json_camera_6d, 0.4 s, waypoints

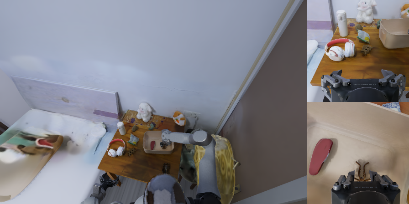R 109 454 1395, -2 56 83, 97 -19 16, 38. L -317 566 1074, 17 -15 97, 98 13 -15, 102. Camera 1343, -2 -69 -72
{"right": {"position": [0.109, 0.454, 1.395], "rotation": [-0.242, -0.805, 0.541, 0.970, -0.187, 0.155], "gripper": 0.038}, "left": {"position": [-0.317, 0.566, 1.074], "rotation": [0.101, -0.980, -0.173, 0.980, 0.128, -0.153], "gripper": 0.102}}

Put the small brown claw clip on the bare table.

{"right": {"position": [0.109, 0.454, 1.395], "rotation": [-0.243, -0.806, 0.540, 0.970, -0.188, 0.154], "gripper": 0.000}, "left": {"position": [-0.317, 0.566, 1.074], "rotation": [0.101, -0.980, -0.173, 0.980, 0.128, -0.153], "gripper": 0.102}}
